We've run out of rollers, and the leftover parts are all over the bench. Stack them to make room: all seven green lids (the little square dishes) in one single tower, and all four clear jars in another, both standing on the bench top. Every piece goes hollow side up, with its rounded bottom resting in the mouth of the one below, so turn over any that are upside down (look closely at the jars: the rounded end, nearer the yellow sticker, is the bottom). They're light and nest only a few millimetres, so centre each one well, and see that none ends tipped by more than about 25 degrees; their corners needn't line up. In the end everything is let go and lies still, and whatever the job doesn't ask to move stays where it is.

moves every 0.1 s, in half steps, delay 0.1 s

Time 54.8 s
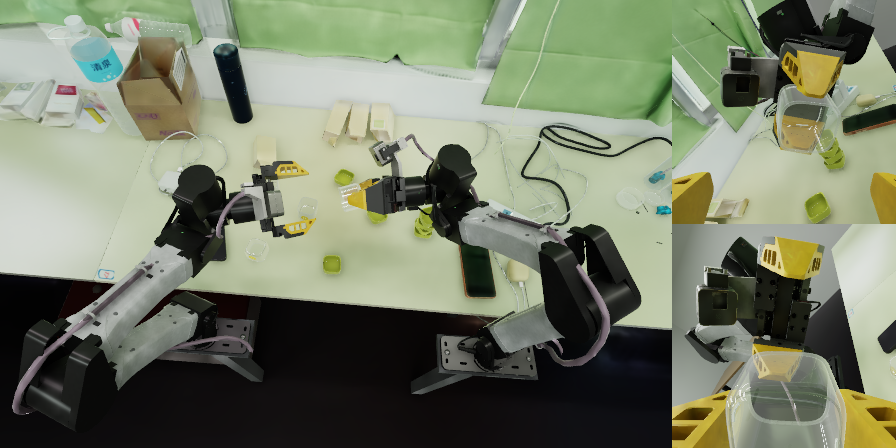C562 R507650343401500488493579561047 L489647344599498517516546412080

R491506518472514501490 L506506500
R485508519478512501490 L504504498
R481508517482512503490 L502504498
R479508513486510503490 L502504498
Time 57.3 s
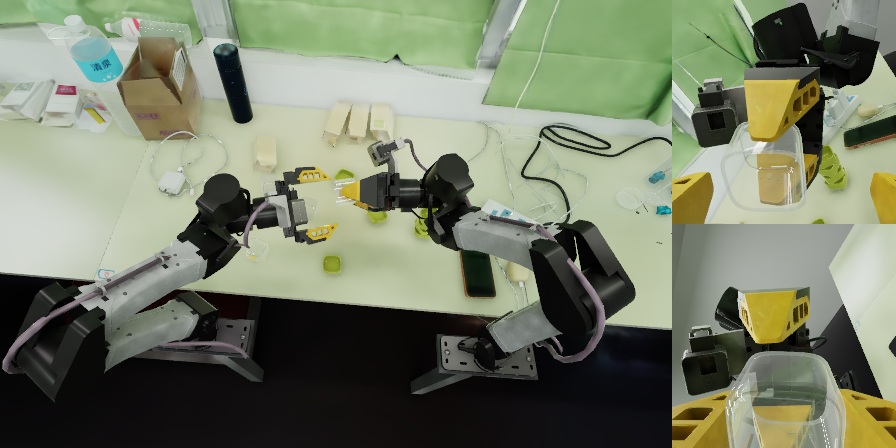C562 R504649346400496497495588548047 L500649342598493517518549414080

L522506531494476494500
L515504527494480496500
L515498523496486496500
L519494517498490496500
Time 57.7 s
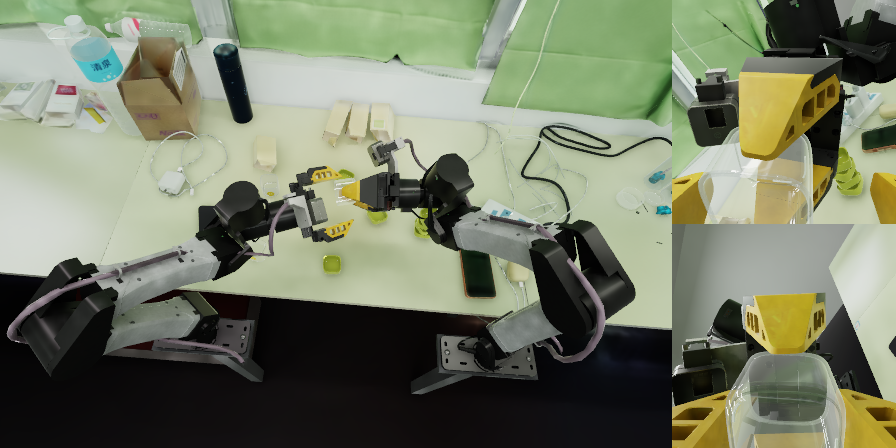C562 R504649346400496497495588548047 L506651345596492526527547416080

L517488517498492494500
L515478513502494492500
L517476513502496494500
L519472511502498494500
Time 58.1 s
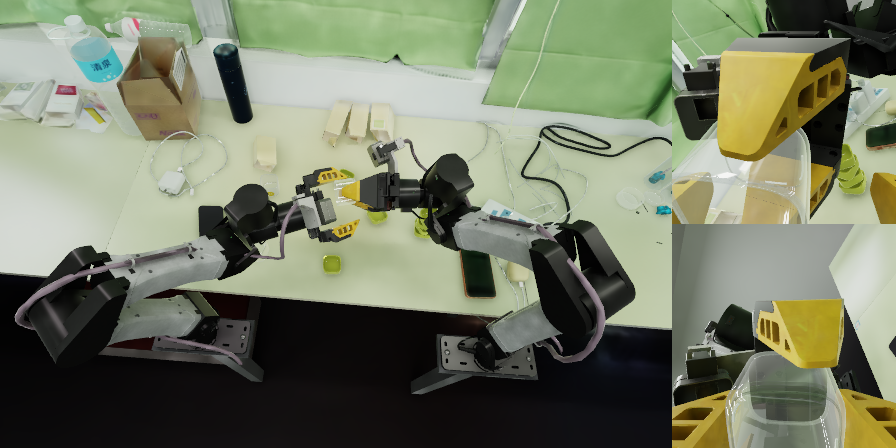C562 R504649346400496497495588548047 L508653346595493530529546416080

L521468511502498494500
L515466509504498492500
L508466508504498492500
L504468508504500492500
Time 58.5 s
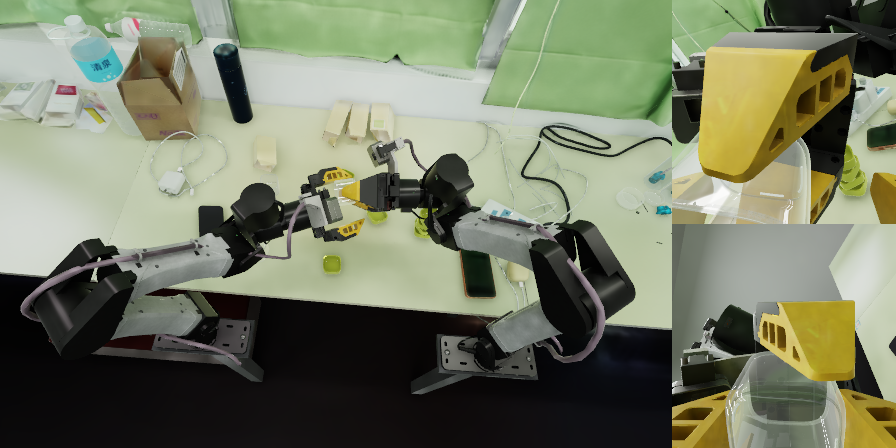C562 R504649345400496497495588548047 L510654347595494530530545416080

L504468506504500492500
L504468506504500492500
L504468506504500494500
L502474506
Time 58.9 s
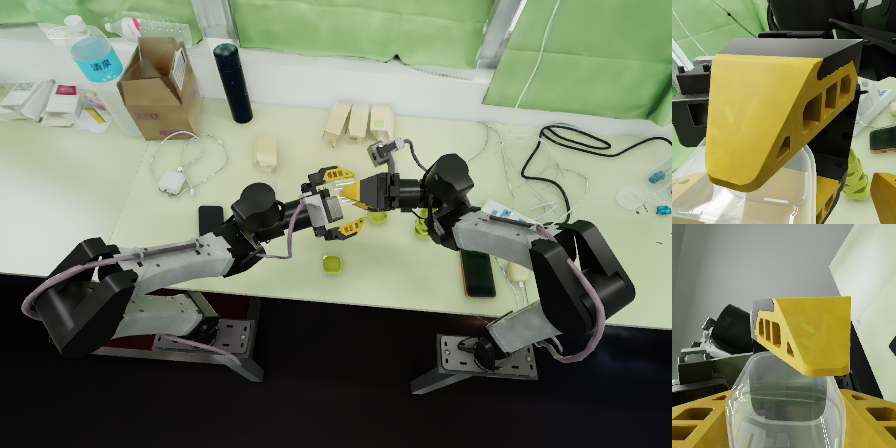C562 R504649345400496497495588548047 L511652347595492530530546416080

L502484504
L500494502
hold
hold
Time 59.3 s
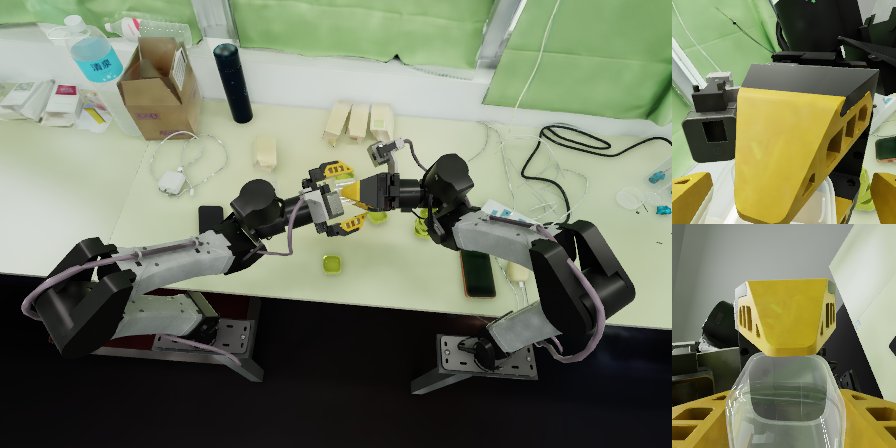C562 R504649345400496497495588548047 L511650348595490530531546417080

hold
hold
L500502498498500500460
L500502498498500500460
L500500498500500500479
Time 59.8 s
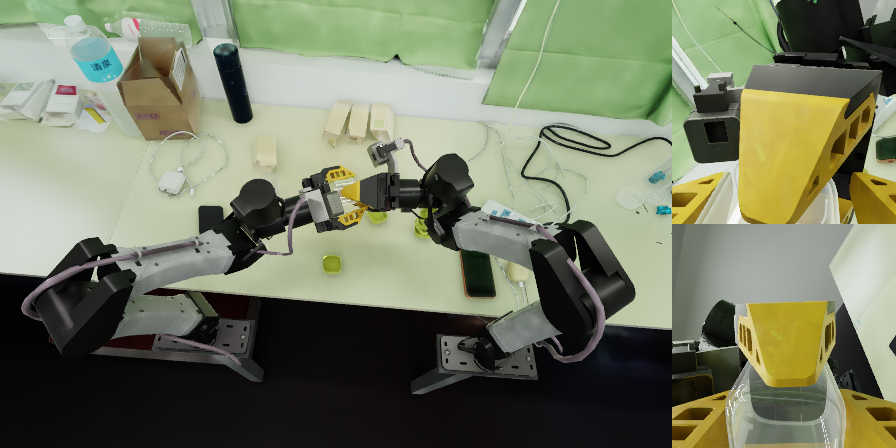C562 R504649345400496496495588548047 L511649348594490531532546417054

L502504494500502500490
R500498504 L502504494500502500490
L502504494500502500490
R500498504500502500533 L500506496
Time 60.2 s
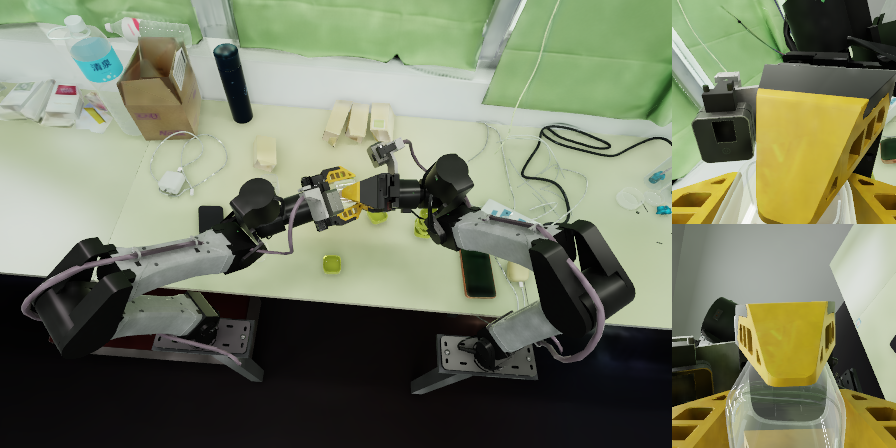C562 R504650345400496496494588548047 L511649349594490532533546417048

R500498504500502500533 L500504496
R500498502500502500520 L500506496
L500506498
L498506498
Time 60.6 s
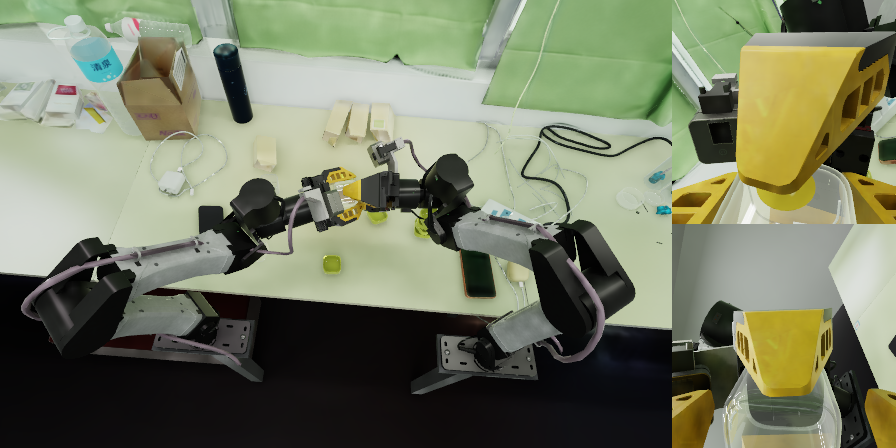C562 R504649346400496497495588548079 L511649348594490531532546417048

L498508500
R514500499 L482510495
R526500499 L465508488
R546504498 L451508489492496508490
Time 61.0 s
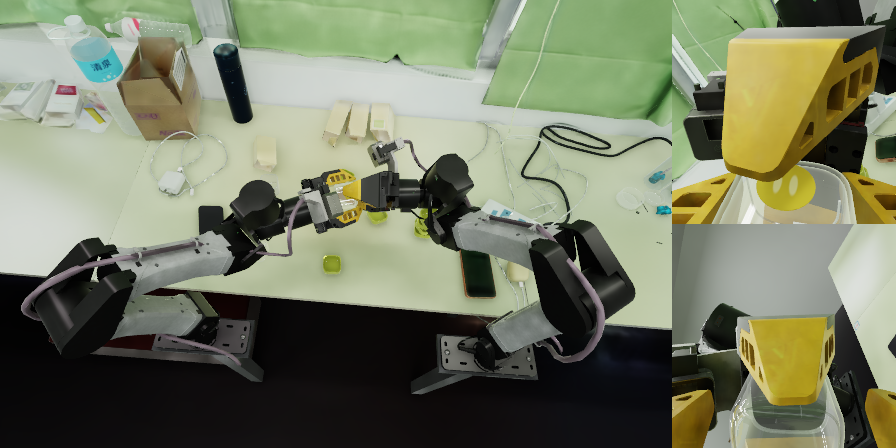C562 R504649346400496498495588548079 L510650347595490530531546417048

R562506497 L442506495487492517490
R561488487 L446510509481488523490
R555470477500494498500 L455510520481486527490
R549454471502492500500 L466502534483486529490
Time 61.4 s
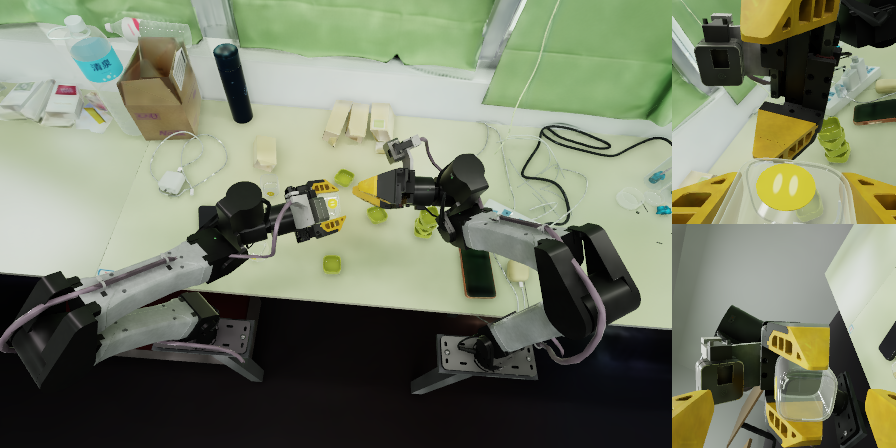C562 R512649348400495500496588548079 L502658345594509534528537412048

R547450474502494500500 L470488540487486527490
R531468480500494498500 L472486544489486527490
R517482485 L474496545487486529490
R509488489 L477506549486484531490
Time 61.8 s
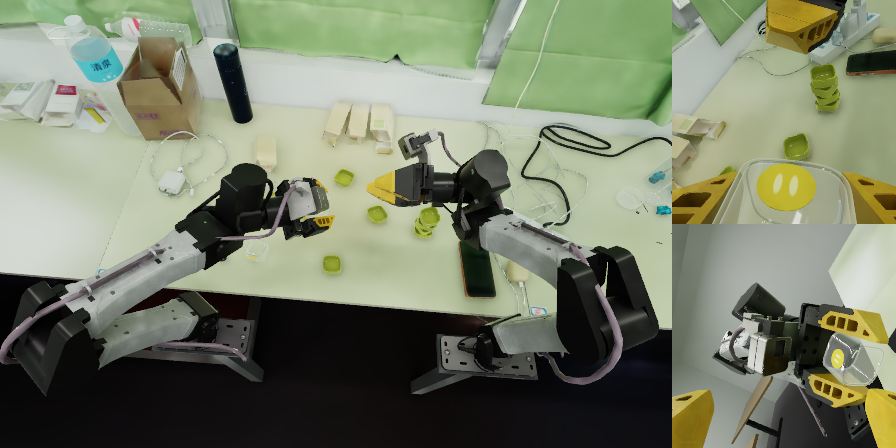C562 R517643346400496499496588547079 L497662349587534536528527408048

R508488494 L475508551488484533490
R508488494 L475508555488482535490
R508486496 L473508557488482535490
R508486496 L475510559486482537490
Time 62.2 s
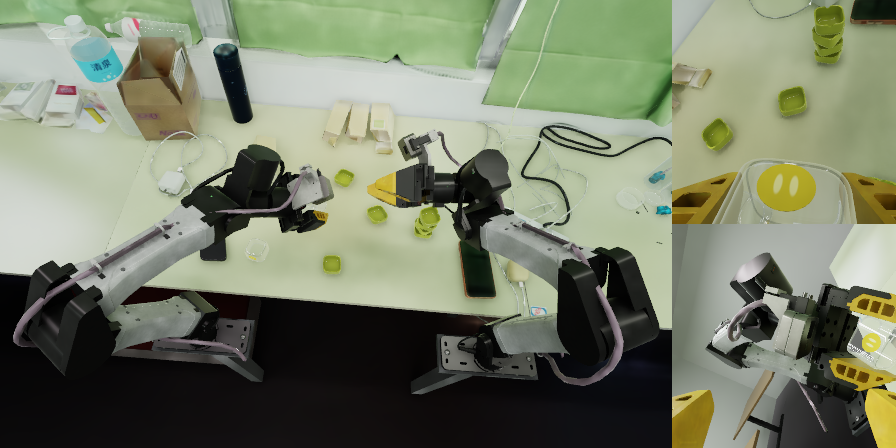C562 R518643345400496498495588547079 L494668354576556533529517406048

R504490496 L473514559486482537490
R502492498 L475514559486482537490
R500496500 L473516557486482537490
L473518557486484539490
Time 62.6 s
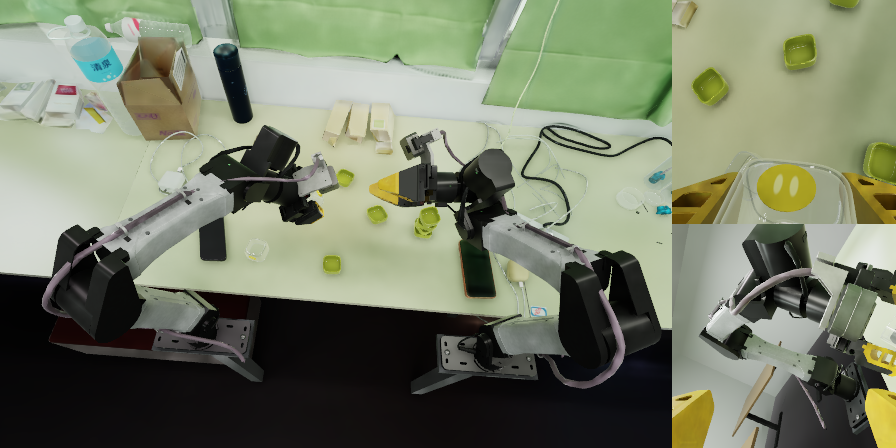C562 R518642344400496496495588548079 L492674359559576527533508406048

L473520557484484539490
L473522559484484539490
L475524559484482539490
L475526555484482539490
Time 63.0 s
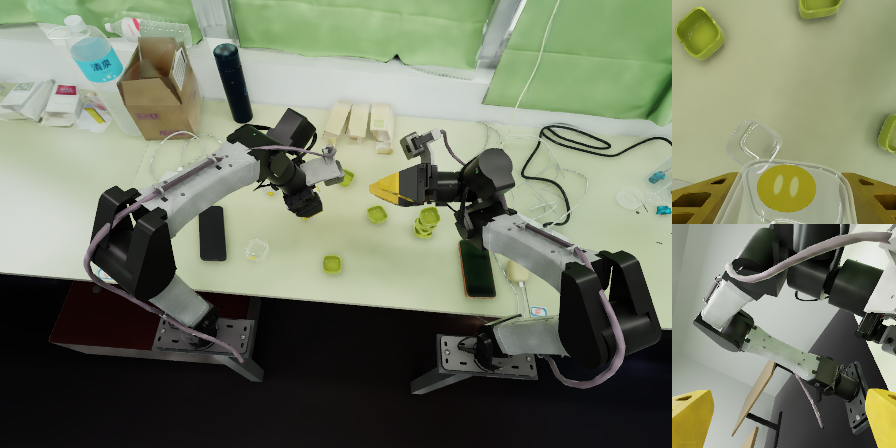C562 R518642344400496496495587548079 L489680365539591517537501407048

L475528553484482537490
L478516543491486526490
L480512539493486522490
L480508533493488522490
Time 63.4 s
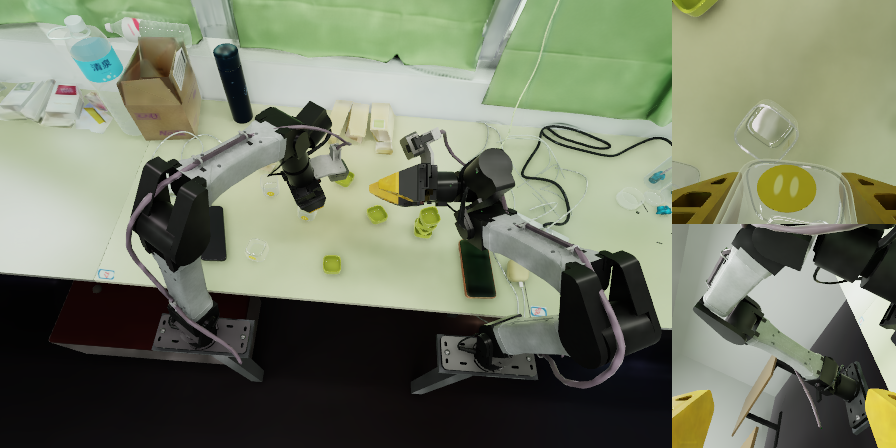C562 R518642344400496496495587548079 L488686370521597507543498410048

L482512533493488522490
L484514531493490520490
L483510527497490516490
L487508525499492512490
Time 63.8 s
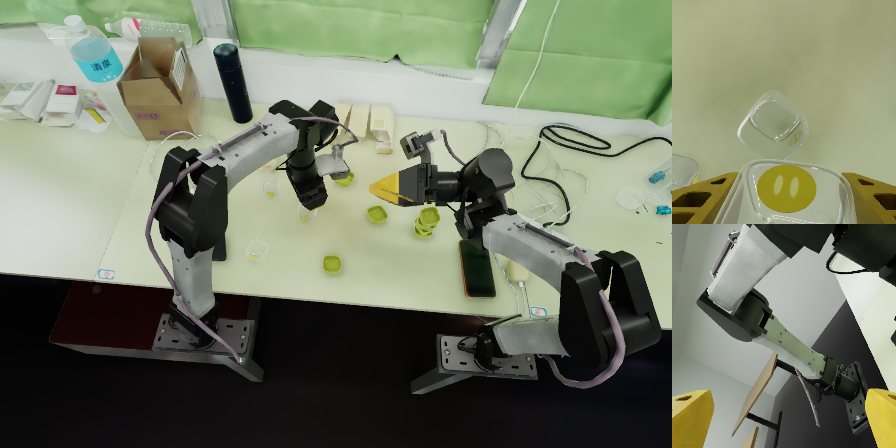C562 R518642344400496496495587548079 L488689372512599501546495412048

L485508519499492512490
L487510517499494510490
L487508517501494510490
L489502517500496508490
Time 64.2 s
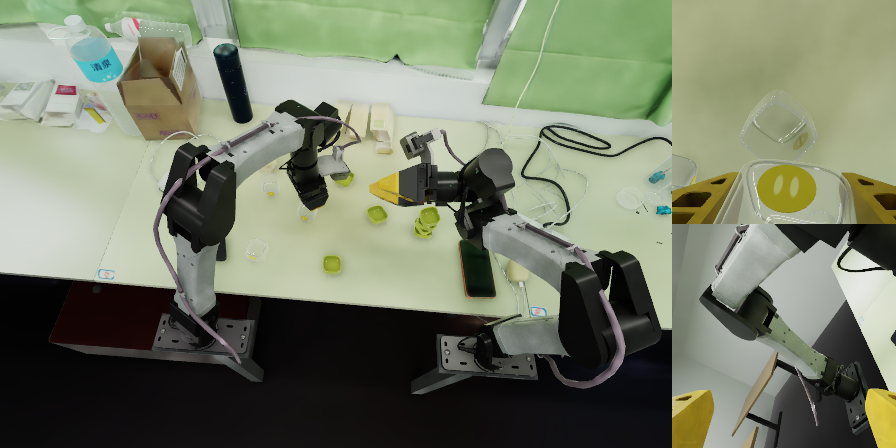C562 R518642344400496496495587548079 L487692373508600499549495413048

L489496517502496506490
L491494515
L491492515
L491492515
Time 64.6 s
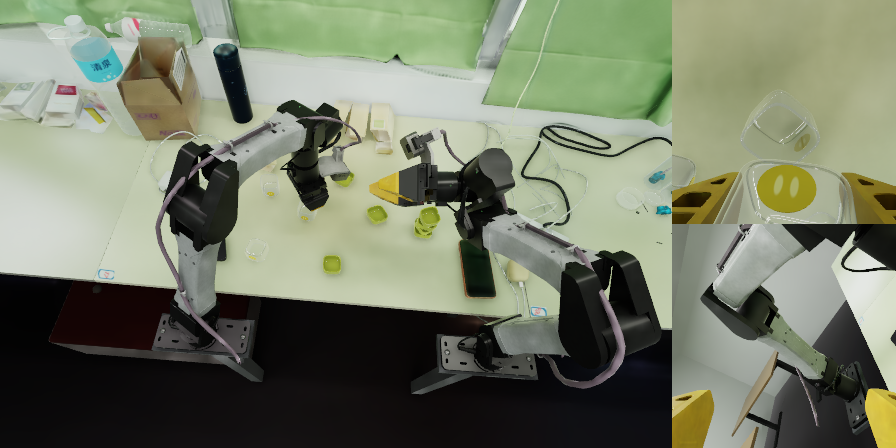C562 R518642344400496496495587548079 L487692373506600498549495413048

L491492515
L491496513
L490500509
L494502504
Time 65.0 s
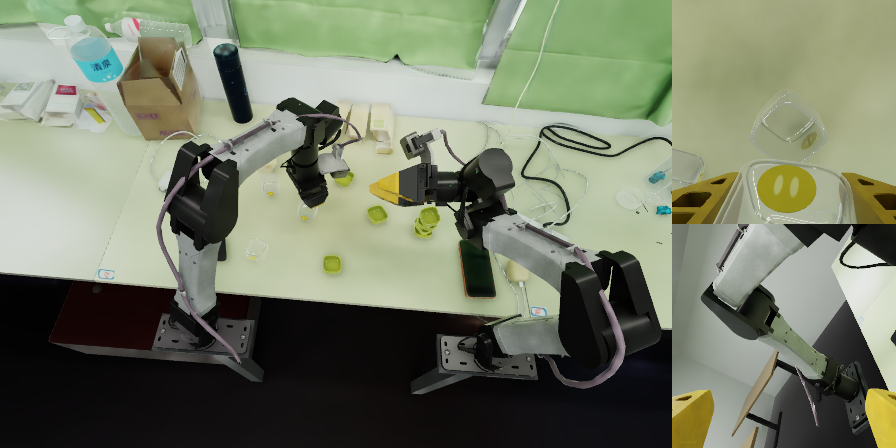C562 R518642344400496496495587548079 L487691375505600499550497414048

hold
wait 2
L499498482
L498498464
L495496434
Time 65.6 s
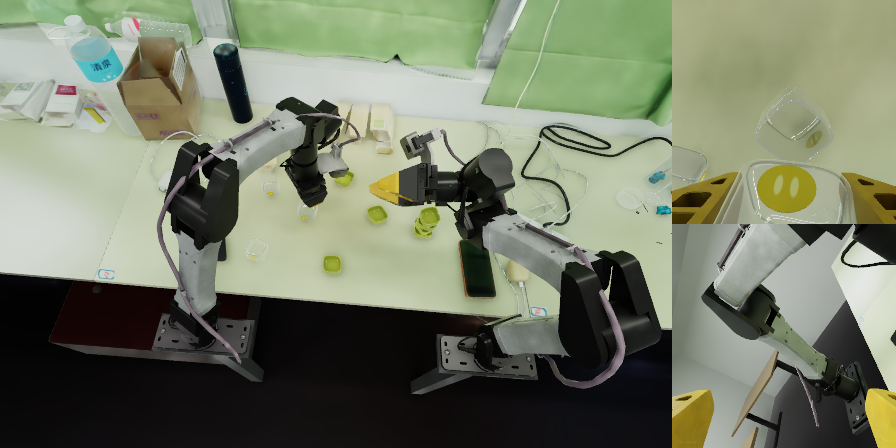C562 R518642344400496496495587548079 L486692375504600499551497414048

L493484412
L503470412506502496490
L509482413508502494490
L509504413506500494490
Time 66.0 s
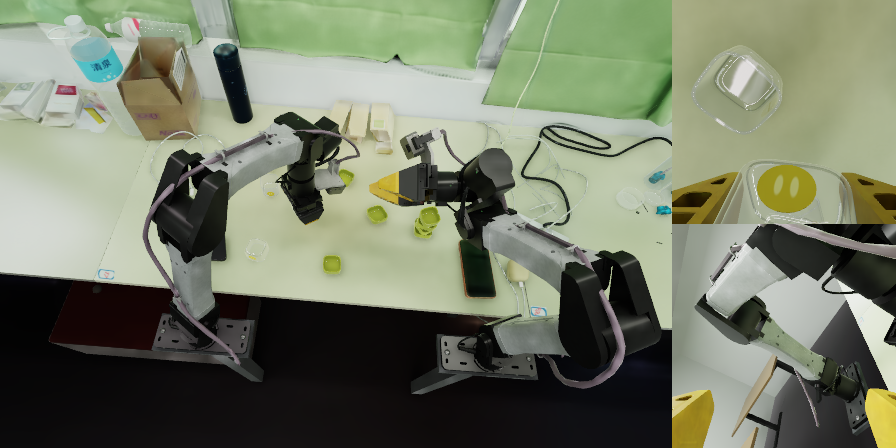C562 R518642344400496497495587548079 L484691363502600497551496414048

L504512432
L502532460
L503548484
L501556486
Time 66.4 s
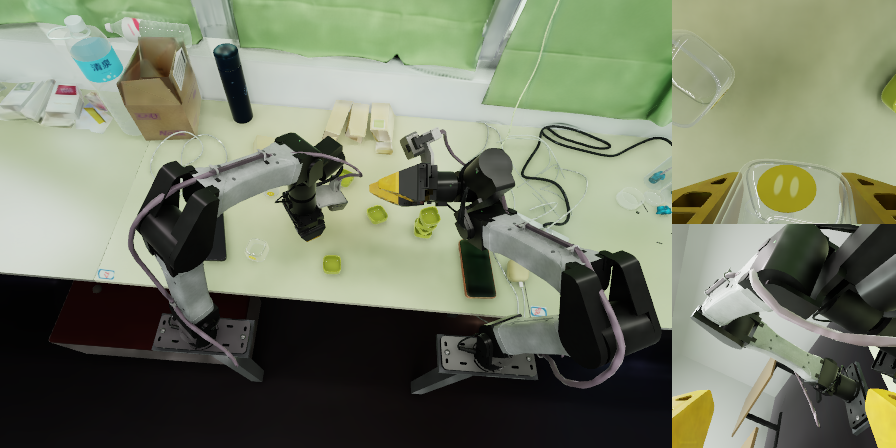C562 R518642344400496497495587548079 L485695355503600499551497414048

L497542484
L497540484
L499544484
L497546482
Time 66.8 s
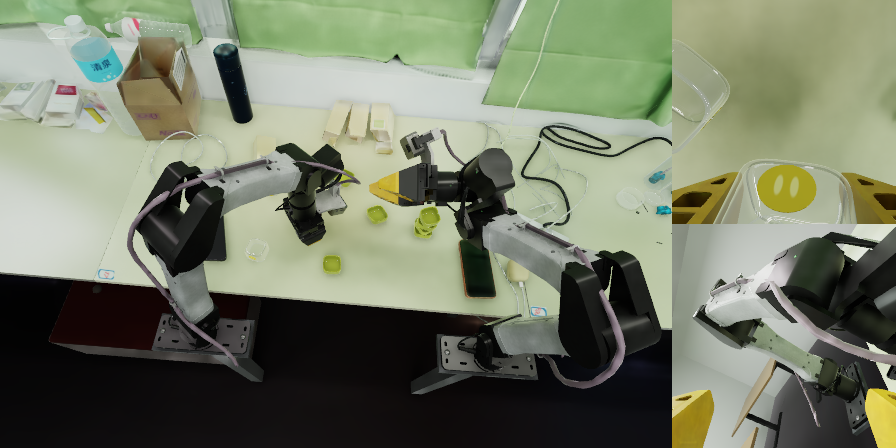C562 R518642344400496497495587548079 L486701356505600501551498414048

L495542480496502502490
L497534480
L497532482
L497528482
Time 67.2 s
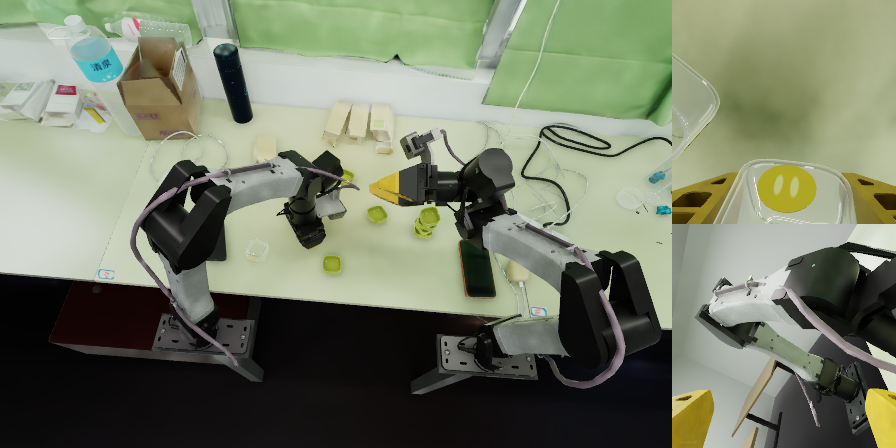C562 R518642344400496497495587548079 L486705355505600501552498414048

L497530482496504502490
L497530482
L497528482
L495522480
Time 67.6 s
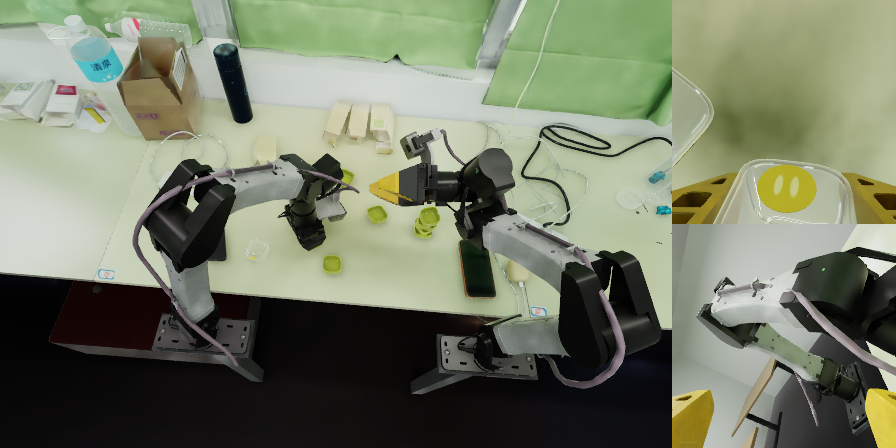C562 R518642344400496497495587548079 L486708356505600501552498414048

L497518482
L497516482
L497516482
L497516482
